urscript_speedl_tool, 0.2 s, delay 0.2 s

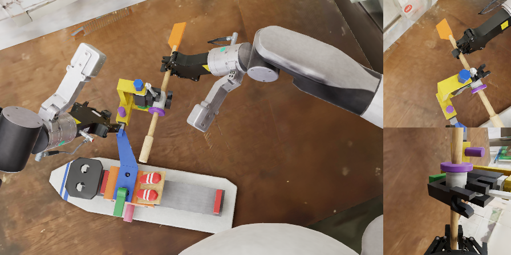R -53 835 380, -75 63 17, -61 -77 17, 11. L -177 788 256, 34 84 43, 82 -4 -57, 0. Camera 979, 0 96 28, 100 0 0

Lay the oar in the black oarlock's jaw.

speedl(in_tool([-0.017, 0.008, 0.007, 0.00, 0.09, -0.07]), a=5) # right
rq_move(255) # right
speedl(in_tool([0.000, 0.000, 0.000, 0.00, 0.00, 0.00]), a=5) # left
rq_move(255) # left
